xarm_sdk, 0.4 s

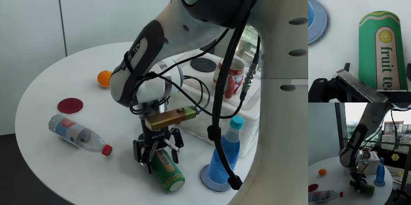R 413 70 20, -50 -19 -84, -37 93 1, 88. Camera -123 217 702, 77 -14 -62, -12 -99 8
arm.set_servo_cartesian([412.8, 70.4, 19.6, 179.5, -32.5, -157.9])
arm.set_gripper_position(850)

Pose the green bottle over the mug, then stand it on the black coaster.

arm.set_servo_cartesian([411.9, 69.0, 23.5, 180.1, -32.3, -158.2])
